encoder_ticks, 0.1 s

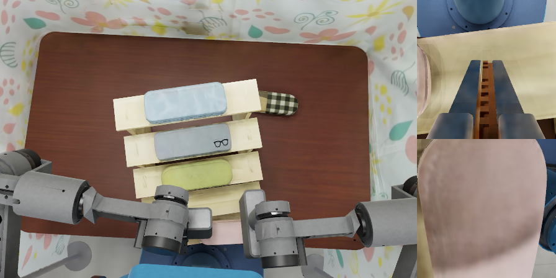R joints -137 -81 108 122 -84 0, 157 -112 94, -22 2 -98, -97 -13 21, 67. L joints -44 97 -89 -130 84 80, 136 45 108, -33 -2 -94, -9 100 1, 0. Camera 234 -10 940, 17 1 -98, 6 -100 0
485,1127,3275,3432,1094,2050,67,1549,3151,1030,572,3008,2960,0

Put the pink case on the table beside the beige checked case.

477,1125,3277,3424,1093,2053,68,1549,3151,1030,572,3008,2960,0
